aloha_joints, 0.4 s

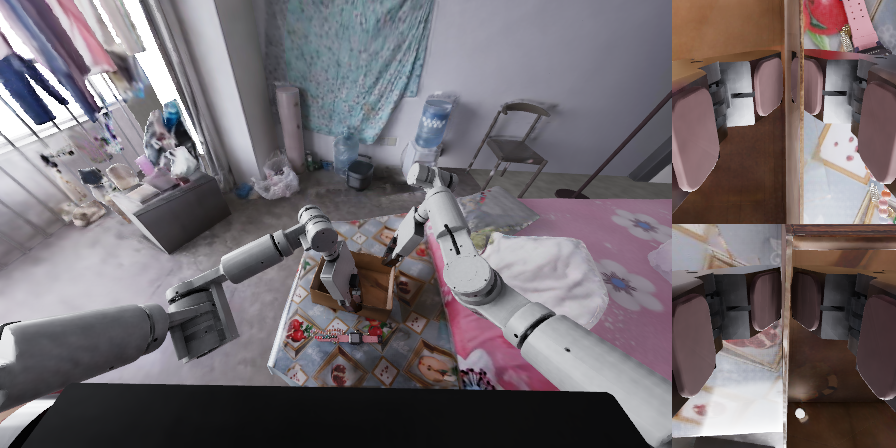R joints 161 -109 -44 -31 146 -90 -80, 640 -214 93, 5 26 -96, -96 27 2, 18. L joints -126 -107 150 -72 -38 87 38, 443 -83 89, -8 -35 -93, -96 27 -1, 18. Torso joints 145. Base. Camera 60 1 894, 71 1 -70, 1 -100 0
[-2.206, -1.867, 2.622, -1.254, -0.655, 1.520, 0.665, 0.17, 2.806, -1.907, -0.765, -0.546, 2.549, -1.566, -1.391, 0.18, 0.145, 0.000, 0.000, 0.000]

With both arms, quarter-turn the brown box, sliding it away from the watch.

[-2.255, -1.870, 2.620, -1.183, -0.686, 1.506, 0.811, 0.17, 2.778, -1.917, -0.829, -0.609, 2.561, -1.594, -1.268, 0.17, 0.145, 0.000, 0.000, 0.000]
